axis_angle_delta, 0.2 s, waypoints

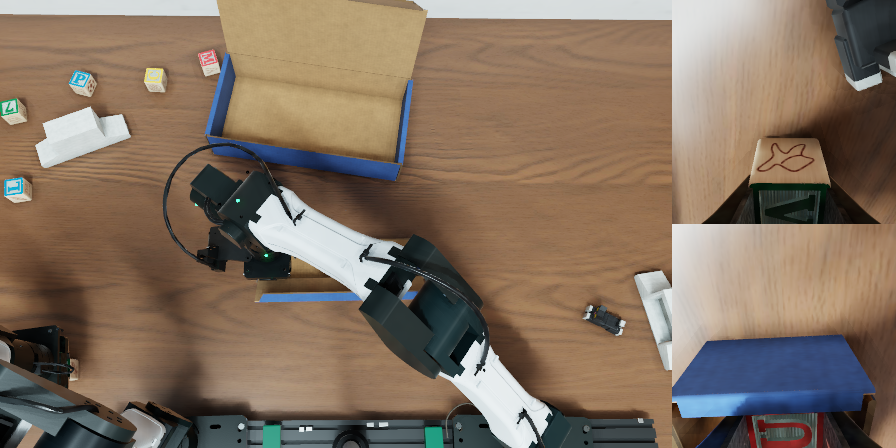R 274 122 30, 0 -1 -100, 100 2 0, 30. L 101 431 28, 1 0 -100, 99 14 1, 30. Camera 40 41 903, 32 -2 -95, 0 -100 2

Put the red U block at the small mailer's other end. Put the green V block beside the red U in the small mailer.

right position: -0.2 0.3 0.0; rotation: 0.75 -0.30 0.59 0.5; gripper: 1.9
left rotation: 0.56 0.31 -0.77 0.2; gripper: 1.9
